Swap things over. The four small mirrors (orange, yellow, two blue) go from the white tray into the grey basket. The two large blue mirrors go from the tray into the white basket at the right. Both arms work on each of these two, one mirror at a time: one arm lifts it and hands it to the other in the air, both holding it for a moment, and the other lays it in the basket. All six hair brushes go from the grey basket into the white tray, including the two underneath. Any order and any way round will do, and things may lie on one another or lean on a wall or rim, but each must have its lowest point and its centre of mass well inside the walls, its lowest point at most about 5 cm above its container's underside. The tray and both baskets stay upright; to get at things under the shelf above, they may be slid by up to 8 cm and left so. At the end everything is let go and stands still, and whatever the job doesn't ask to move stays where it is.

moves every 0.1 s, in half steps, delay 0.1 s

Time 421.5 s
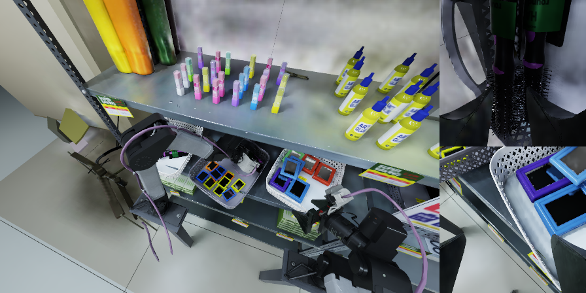C552 R571645300461538584591504541086 L524663373559568543453573450033

R507472506513502494500 L512474502506502493500
R507472506513502494500 L512476502506502493500
R506472504513502494500 L512476502506502493500
R507472506513502494500 L512476502506502493500
R504476505511500495500 L510476502507502495500
R503476503509500496500 L510476502507502495500
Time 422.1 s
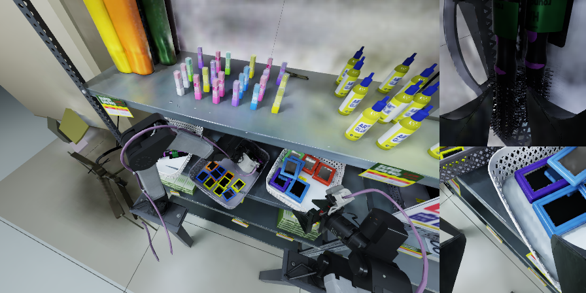C552 R571644300461537585592503540086 L524663373559568543453573451033

R502478504509500496500 L507478501505502496500
R502478504509500496500 L507480501505502496500
R502478504509500496500 L508480503505502496500
R503478503509500496500 L510490502505500496500
R503478503509500496500 L511500504506498498500
R502478504509500496500 L521508508507500497500
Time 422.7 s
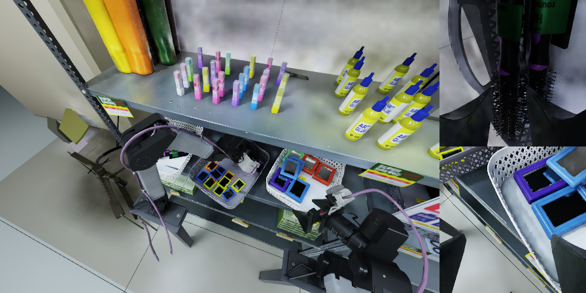C552 R572644300462537585592503540086 L525662374561566544454574452033

R502478504509500496500 L527518512509500496500
R502478504510500498500 L524522520509500496500
R502478504507500497500 L515522524508498499500
R501480502507500497500 L511518519504498500500
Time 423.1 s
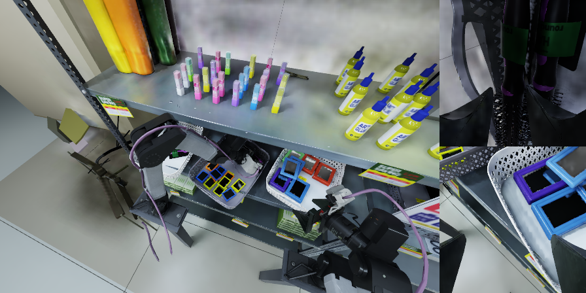C552 R572644300462536585591503540086 L530666375564563545456577455033

R501478502507500497500 L512512512502502499500
R503478503507500497500 L508504508
R503480503507500497500 L503502507
R501480502507500497500 L502500506
